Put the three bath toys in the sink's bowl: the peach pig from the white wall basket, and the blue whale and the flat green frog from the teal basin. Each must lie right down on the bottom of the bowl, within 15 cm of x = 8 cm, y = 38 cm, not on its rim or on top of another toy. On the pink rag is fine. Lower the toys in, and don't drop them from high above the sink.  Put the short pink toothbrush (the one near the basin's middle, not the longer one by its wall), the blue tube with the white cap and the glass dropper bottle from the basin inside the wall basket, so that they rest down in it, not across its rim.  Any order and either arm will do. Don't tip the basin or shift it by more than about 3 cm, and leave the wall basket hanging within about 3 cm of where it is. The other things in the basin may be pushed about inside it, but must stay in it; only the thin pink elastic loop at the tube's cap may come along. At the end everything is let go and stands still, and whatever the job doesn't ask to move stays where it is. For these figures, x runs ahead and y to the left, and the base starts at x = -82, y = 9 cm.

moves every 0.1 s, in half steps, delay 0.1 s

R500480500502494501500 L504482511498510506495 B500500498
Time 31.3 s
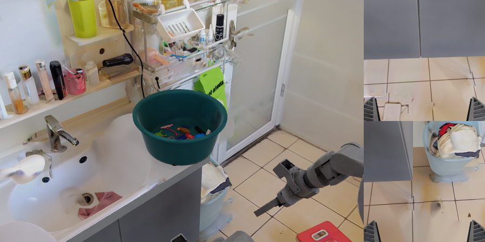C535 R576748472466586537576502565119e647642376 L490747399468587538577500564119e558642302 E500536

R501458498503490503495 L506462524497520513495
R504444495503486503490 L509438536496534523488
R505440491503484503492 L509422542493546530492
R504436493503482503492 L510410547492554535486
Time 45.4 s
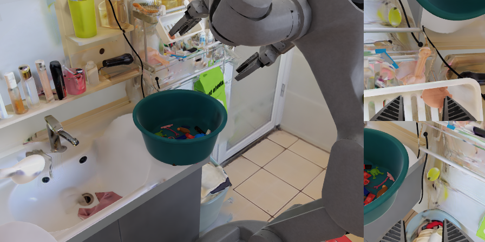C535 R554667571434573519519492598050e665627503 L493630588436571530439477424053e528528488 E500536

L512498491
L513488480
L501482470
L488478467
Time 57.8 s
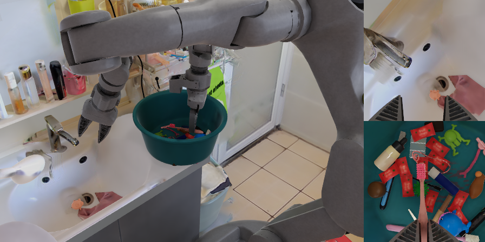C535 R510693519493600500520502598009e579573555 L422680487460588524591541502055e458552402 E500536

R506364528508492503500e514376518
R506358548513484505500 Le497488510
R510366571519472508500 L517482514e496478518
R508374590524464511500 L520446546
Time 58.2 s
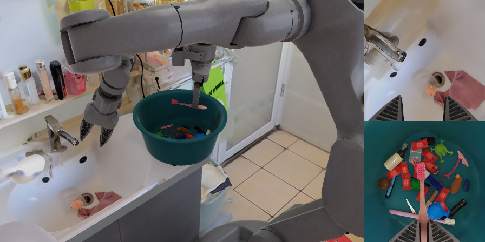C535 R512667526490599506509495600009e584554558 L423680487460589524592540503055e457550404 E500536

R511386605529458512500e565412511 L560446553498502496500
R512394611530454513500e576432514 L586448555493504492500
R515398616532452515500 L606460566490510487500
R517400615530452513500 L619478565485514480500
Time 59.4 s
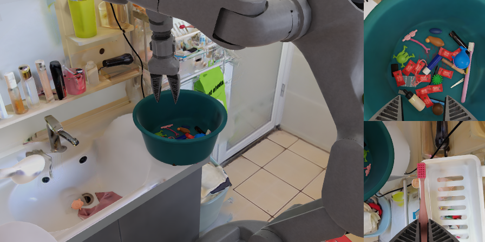C535 R508617590449580531444442558009e630541562 L492668526509600503597492478055e468538460 E500536

R459556562 L604562536482512481500e571542607
R463572527 L593588524487510485500e571552591
R466560517 L559606513493506492500
R472550513 L534616501
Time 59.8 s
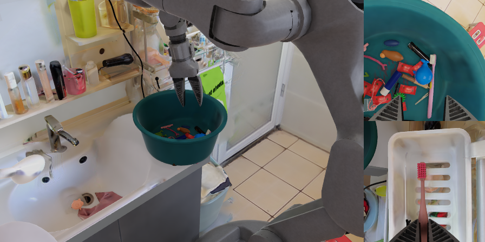C535 R501627600450581531442442558009e627546564 L511681533521598494594479472055e479547477 E500536

R484530508 L516600490
R493514502 L509578489
R497504500 L497544495
R497502500 L491520495
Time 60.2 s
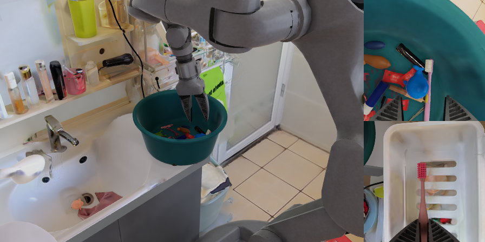C535 R500631601450581531442443558009e624547564 L515696532522597493593477472055e482556481 E500536

L486508499
L486506499
L486506499
L486506499
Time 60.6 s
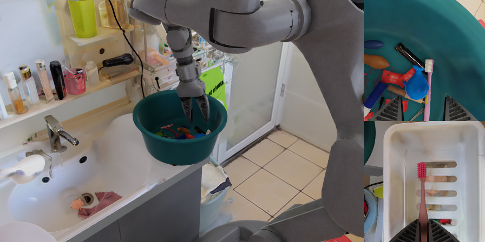C535 R499631601450581531442442557009e624548564 L515696531521597493593478472055e482557481 E500536

L490502500
L494500501
hold
hold
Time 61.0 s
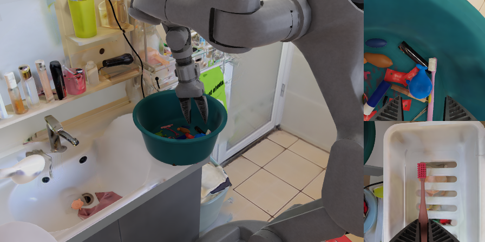C535 R499631601450581531442442557009e624548564 L513697531520598493594479472055e482557482 E500536

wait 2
R500500500500500500514 L501522498500504500500
R500500500500500500514 L504542498500510500500
R500500500500500500510 L512560494500510500500
L516566492500508500500
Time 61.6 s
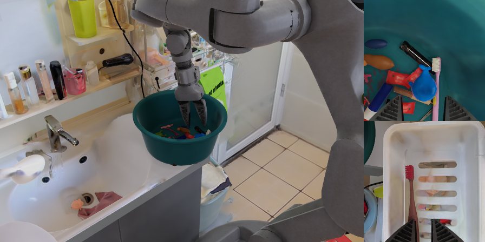C535 R499631601450581531442442557021e624547564 L513703532519598493592480467055e484561483 E500536

R512480491 L517560491
R525460484 L516550492
R545438475 L512538494
R560428468 L511530493
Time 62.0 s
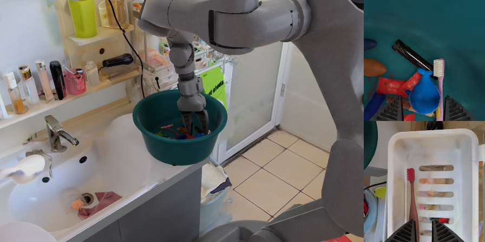C535 R503624597449581530441442556021e629545563 L515713531519598492592480466055e487567485 E500536

R579442455 L508518496
R590458446 L504508498
R582474450e576520478 L501502498500500500495
R565480462e562526480 L502502497500500500495
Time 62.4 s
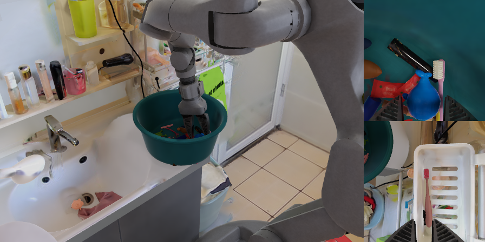C535 R518615587450581530441442556021e641543559 L516715531519598492592480466054e488569485 E500536

R538494481 L502502497498500499492
R517500495 L502502497498500499492
R507504501 L500502497500500500492
R507506498 L500500497500500500492
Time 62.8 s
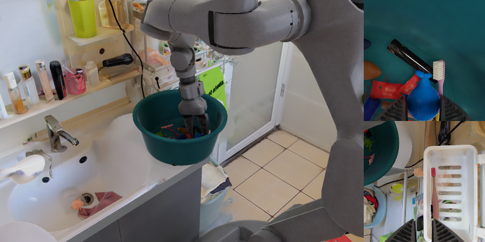C535 R521614585449580531442442557021e646546557 L516715531519598492592480466041e488568485 E500536

R508506499 L498484499500500500492
R507506498 L496470502500500500492
L489450504500500500495
L482436506500500500495
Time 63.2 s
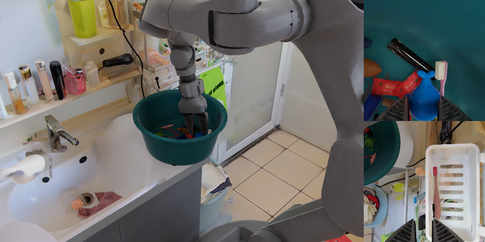C535 R522614585450581531442442557021e647546557 L516711530519598492592479466038e486565484 E500536

L481434508500500500506
L485436506
L492460504
L496482502
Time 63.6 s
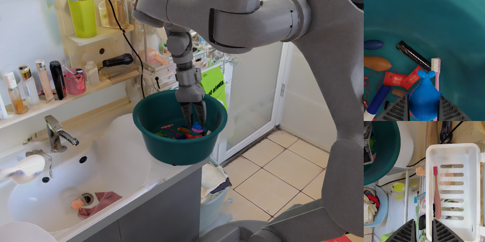C535 R522614585450581531442442557021e647546557 L513700532519598492592480465038e484559483 E500536

L500496500
hold
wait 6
L494472501
L489446504
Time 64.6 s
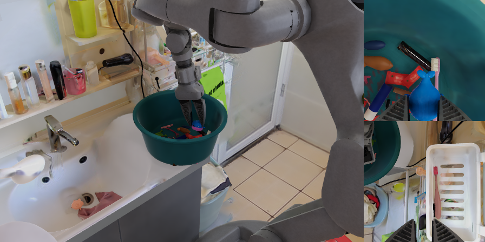C535 R522614585450581531442442557021e647546557 L512698532519598492592479466038e483555482 E500536

L482408506
L475382509
L450372499503496505500
L429376487507492511500
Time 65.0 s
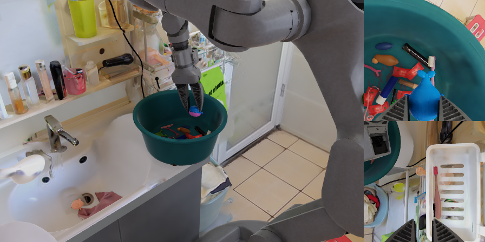C535 R522614585450581531442442557021e647546557 L508677532519598492592480466038e480543476 E500536

L394412463514484518500e454406413
L375444446517478524500e444420393
L370472442520476526500
L373490439522474524500
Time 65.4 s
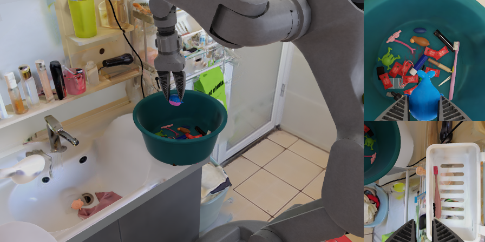C535 R522614585450581531442442557021e647546557 L485666522504600503597497477038e471530459 E500536

L376502431522472524500
L378500432522472524500
R491518485497502498500e477480507 L382504433523474523500e452538356
R485534471493504492500e453474514 L379510434524474524500e462558354
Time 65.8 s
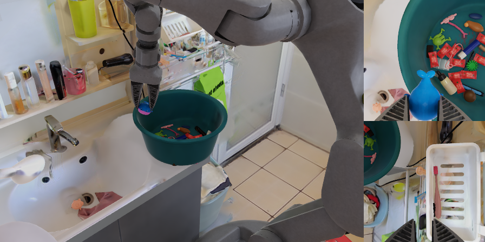C535 R522616584451582530442444559021e643545558 L459666508483597516598518495038e461532434 E500536

R471558449489504484500 L389538428520474520500
R462582432486506479500 L395558433518474519500
R458606417484506475505 L413590450513480515500
R454614409482506474505 L435616457510484510500
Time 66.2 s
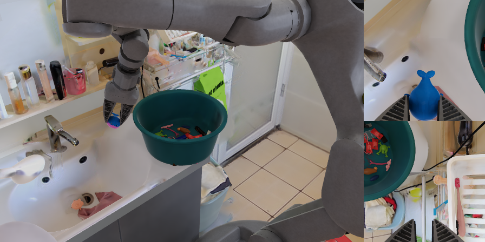C535 R516629572462589524439456566023e624542562 L436676496465591524594532513038e456544416 E500536

R454618403481506472505 L459638471506490505500e487576520
R452618402479506471500 L479652478502494501500
R451616401478506473500 L494660482
R453614397480506474500 L499660489
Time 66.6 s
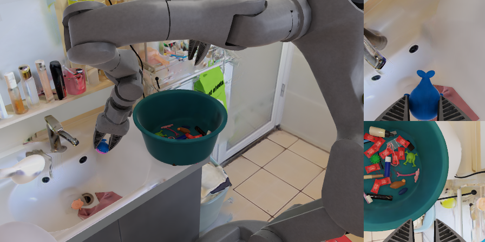C535 R507651555481597513437478574027e595549561 L428703492461589524592535520038e454558421 E500536

R458618401481506475500e373552449 L497652495
R460620405482506478500e386554438 L495648496e513608558
R462620425485504483500 L489636504e521606552
R471626437487502487500 L489636491
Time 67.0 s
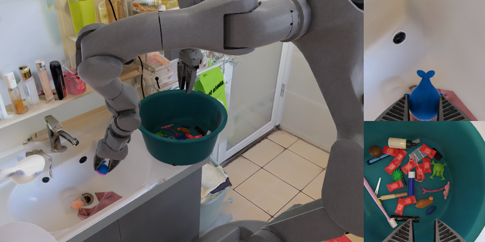C535 R500674540497600502439496579027e574561552 L424729494461589525592535520038e456576435 E500536

R485628460493500492500 L485614503
R493626474 L479592517
R497602485 L486570515
R499578489 L493554509
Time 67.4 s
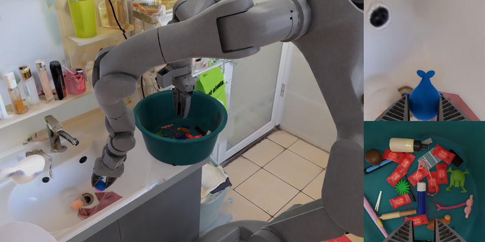C535 R498697536501600500440500580027e567574546 L419747496461589524592535519038e462590444 E500536

R496542492 L501530506
R498516493 L503512502
R495504496 L504504501
R496502499 L504502501
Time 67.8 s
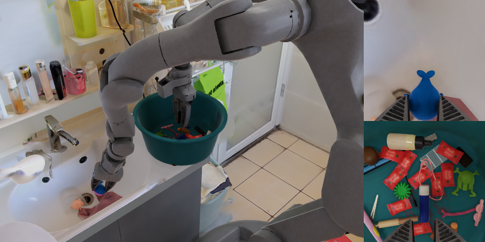C535 R499702535501600499439501580027e567579544 L418751497462589524592535519038e464594447 E500536

R496502499 L504502501
R496502499 L504502501
R496502499
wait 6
R497528498 L498500499500500500523
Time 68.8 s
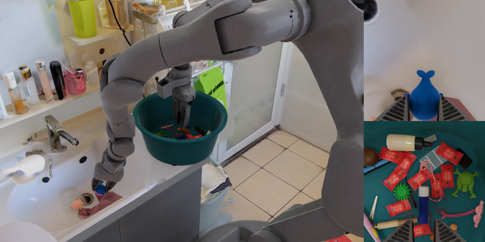C535 R498702535500600499439500579027e567581544 L419751497462589524592534519038e464595447 E500536

R494554498499496502500 L498500499500500500523
R501570496 L500500500500500500515
R505568491
R506554492 L508478493
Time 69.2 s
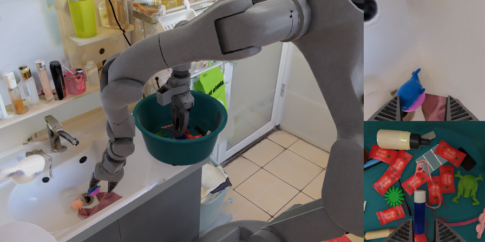C535 R496713536499600500438499578027e566586541 L419751497462589524592534519059e463593446 E500536

R506542492 L518456486
R507524495 L523426480
R507510495 L524408478
R505502497500500497495 L516390482
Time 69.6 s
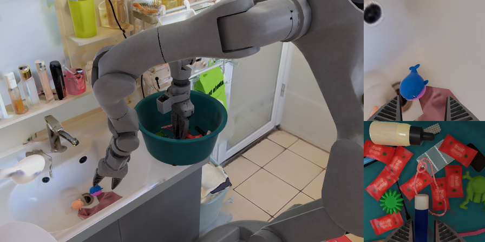C535 R497718535499600499438500578027e566591538 L425740493462590524592534519059e459584438 E500536

R504502498500500497495 L507380485e471418411
R506502499500500497492 L493368487e481418401
R504500501500500500492 L484366478
R503500500500500500492e506508502 L478360483
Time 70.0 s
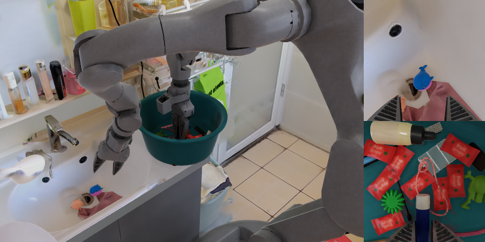C535 R497718534500600499438501578015e566591538 L427716490463590524593533518059e454569422 E500536

R500498500500500500494 L475354490
R502486497498502499495 L475362490
R498468499500500500495 L476370492
R496446499500500500495 L482398494
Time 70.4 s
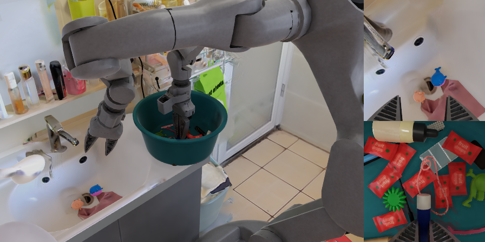C535 R498716534501600499438501578010e566589539 L424690487462589524592534518059e456557407 E500536

R493432502500500503495 L487422495
R493430505500500503506 L495460496
R495432509 L497484500
R493456505
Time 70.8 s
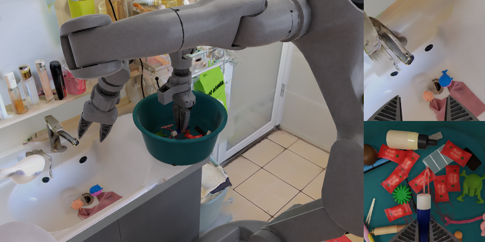C535 R498705534500600499437501578010e567583543 L422681487462589524592534519059e458553401 E500536

R495480503
R496494499
R496494499
R496494499
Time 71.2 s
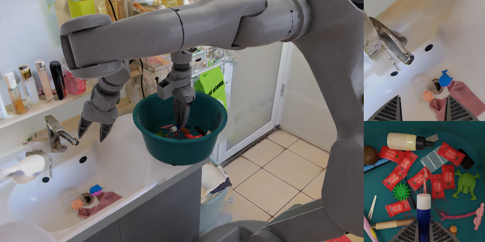C535 R498703535500600499437500578010e567581544 L422681487462589524592534519059e458553401 E500536

R495494496
R496496499
R499498502
hold
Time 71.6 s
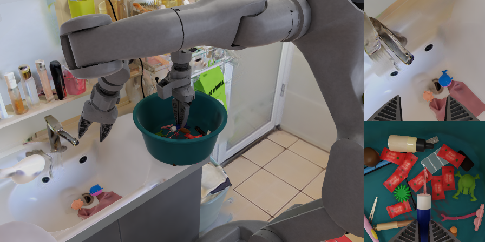C535 R497702534500600499437501578010e567579545 L422681487462589524592534519059e458553401 E500536

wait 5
R500472500
R500446500
R499406502
R502382501
R508364519505500504500
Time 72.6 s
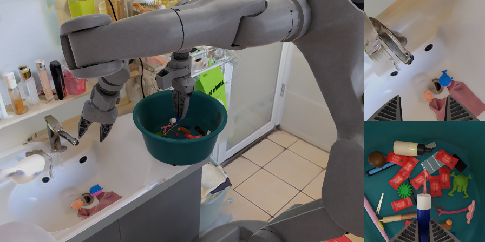C535 R497686534500600499437500578010e569570548 L422681487462589524592534519059e458553401 E500536

R514360534508500506500
R524366560513498513500 L514478511
R531374575516496518500 L528458522
R541382588518496522500 L555442546504498498500
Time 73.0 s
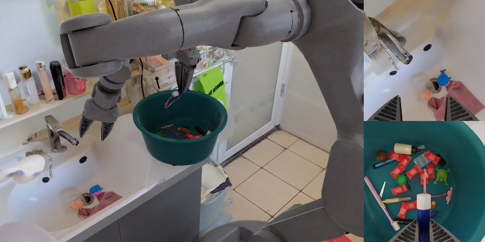C535 R501661543492599507435489576010e579553555 L425677488462590524592533520059e458551402 E500536

R544388593520496523500e617406536 L580440560505494494500
R546392594520496523500e625408525 L600456576506488489500e487458571
R542388596521496524500 L611472585510484487500e489462588
R540388598523496526500 L614480592511480486500
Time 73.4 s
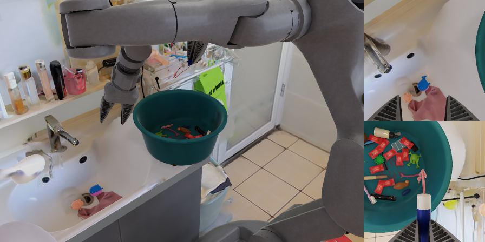C535 R510639561476595520436469570010e602538560 L445669500468592524592524529059e456546412 E500536

R543392597521494524500 L617490587511478483500
R539396596520494526500 L619506581511480483500
R536398594519496525500 L623514576510480480500
R507434597514498518500 L610540576509480482505
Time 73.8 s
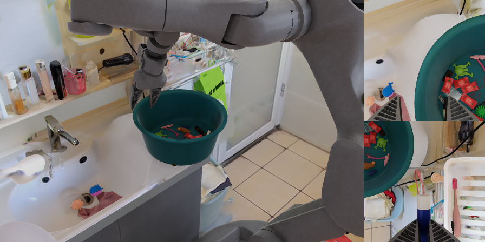C535 R517619582460585533440448560010e626533560 L469668517477593527589509545059e456544431 E500536

R477466601507498513500 L593562576507482485505e518522616
R461514586 L556596562503488490500e522536611
R455546567 L520608559502494494500
R461568543 L495618542
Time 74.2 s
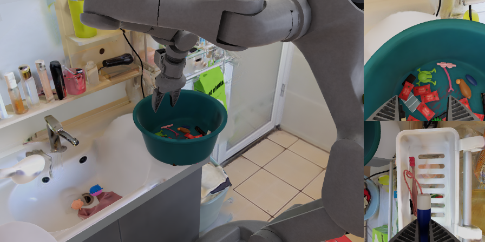C535 R511616600454581537443441558010e631536560 L481683531482594529585500553063e459551449 E500536

R465570531e460542519 L485620532
R472562519e466542517 L487596520
R480560512 L489572514
R488536506 L495538506e515514527
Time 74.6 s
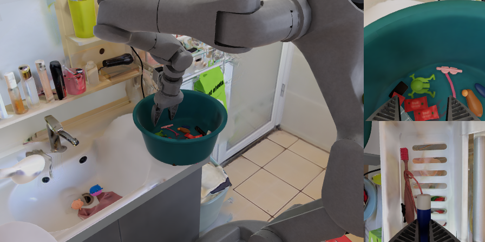C535 R505627605455581536443442558010e625542563 L478701537483594529585499553063e462560459 E500536

R494516501 L498518499e509500515
R497504498 L498500506
R497502498 L496498505
R497502498 L496498502
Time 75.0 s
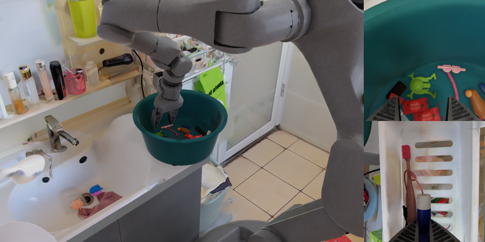C535 R505629606455582536443443558010e624543563 L479704537483594528585500553063e464561461 E500536

R497502498 L496500502
hold
hold
hold
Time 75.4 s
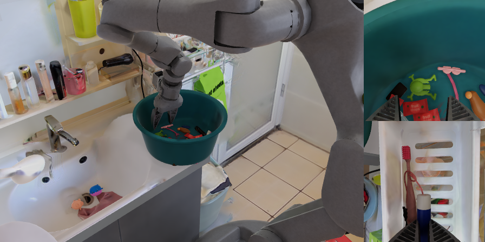C535 R505629605455582536443442558010e624543564 L478703537482594529585500553063e464562461 E500536

hold
R500502500500500500514 L496514505500500500495
R500502500500500500514 L494526508500500500495
R500500500500500500510 L493542509500500500492
L491550511499500502492
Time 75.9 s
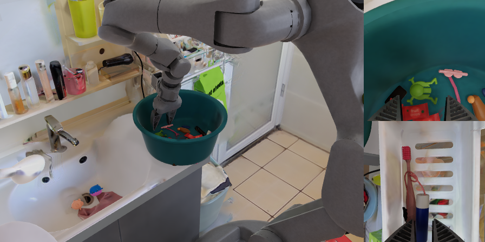C535 R504629605455582536443442558023e624543563 L477707539482594529584499554056e465564463 E500536

R511482493 L493550509499500502492
R521464483 L495546509500502500492
R536442477 L497538508498502499492
R545432472 L498532503497500500492
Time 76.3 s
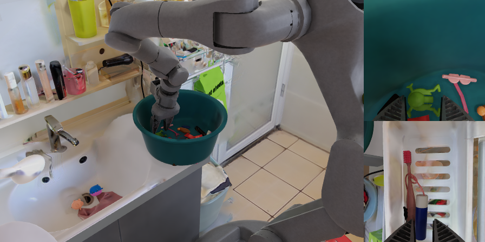C535 R507623602454581536442442557023e627540562 L474716542482594529584500554042e467569466 E500536

R541438476 L503518500498500499494
R535448481 L507508498
R523474490 L505504496
R514494498 L504504495
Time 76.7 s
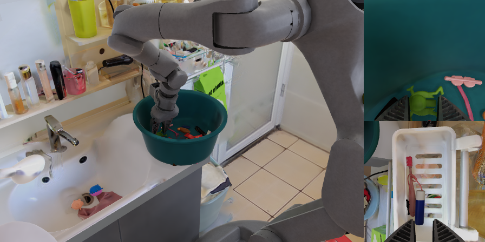C535 R512612598454581536443441557023e633536560 L474717542481594529584500554037e469571467 E500536

R511506499 L504504495
R511508499 L505504496
R508508499 L505504496
R508508499 L504504495
R506506499 L504504495
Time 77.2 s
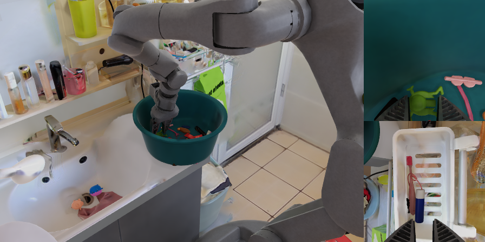C535 R513612598454581536443442558023e633536560 L474718542482594529584500554037e468571467 E500536

R504504501 L504504495
L504504495
L505504496
L505504496
L510504500
L516506502
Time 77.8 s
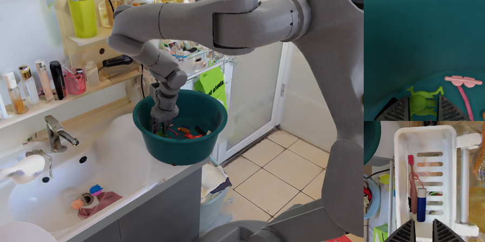C535 R513613598454581536443442558023e633536560 L474718543482594529584500554037e469571467 E500536

L522506504
L525508504
L520506500
L514506495
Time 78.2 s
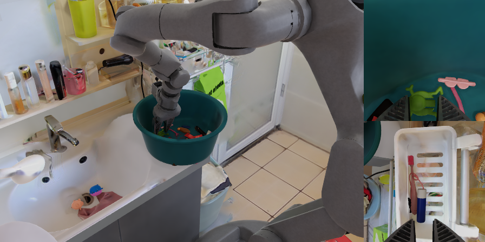C535 R513613598454581536442442558023e633536560 L476717544481594529584500554036e470572468 E500536

L511500493
L508496493
L507492491498502499528
L503490487499502502528
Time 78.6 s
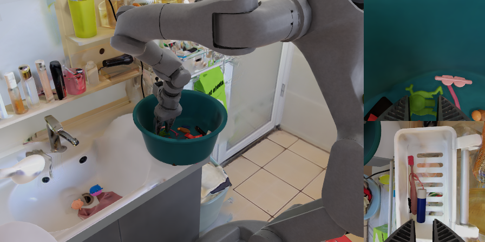C535 R513613598454581536442442558023e633536560 L478717544482594529584499554047e470571469 E500536

L500498490499500502517
L497504498e505494509
L496512502e510500513
L497512510
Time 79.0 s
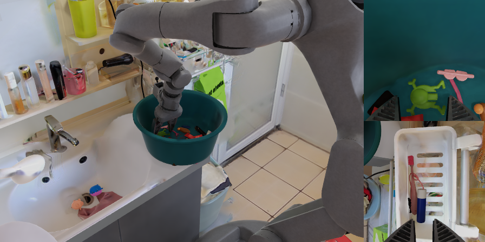C535 R513613598454581536442442558023e633536560 L477718542482594529584500554063e470571469 E500536

L499508507
L503506500
hold
hold
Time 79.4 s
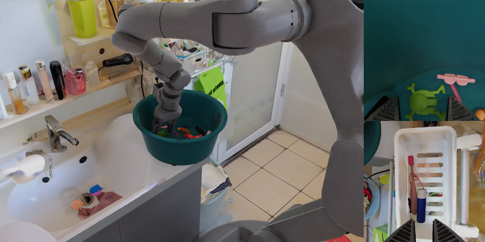C535 R513613598454581536442442558023e633536560 L477719543481594529584500554063e471571470 E500536

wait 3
L500500500500500500495
L500500500500500500495
L500500500500500500492
L500500500500500500492
L501500498500500500492
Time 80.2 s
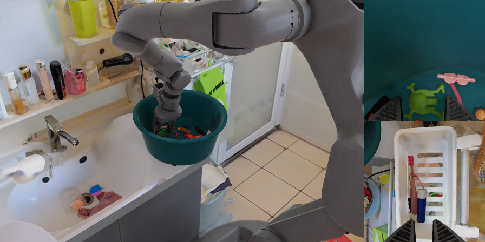C535 R513613598454581536442442558023e633536560 L477719543481594529584500554053e471571470 E500536

L501500498500500500492
L500500500500500500495
L500500500500500500495
L504486495500500500506
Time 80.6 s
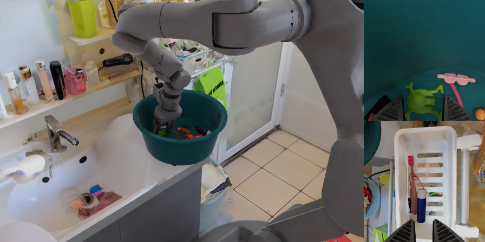C535 R513613598454581536442442558023e633536560 L477719543481594529584500554052e470571469 E500536

L507472491
L505450487
L504438485
L504436485
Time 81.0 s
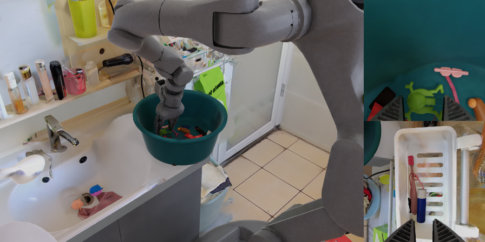C535 R513613598454581536442442558023e633536560 L480711540482594528585500553052e468566467 E500536

L504438488
L501460496
L496482502
L494496501
